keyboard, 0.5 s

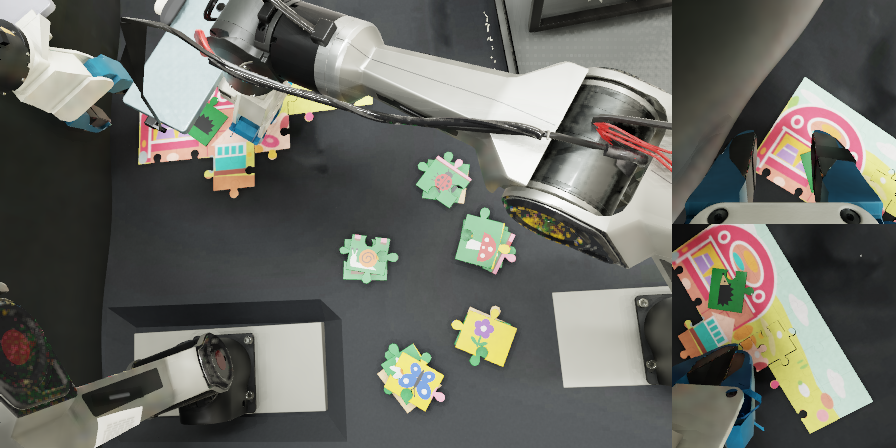R -205 663 281, -31 93 18, 49 0 87, 0. L -374 627 302, -6 96 29, 80 -12 59, 49. Camera 703, -16 96 21, 99 16 0

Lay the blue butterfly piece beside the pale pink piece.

R> w1 L> x1
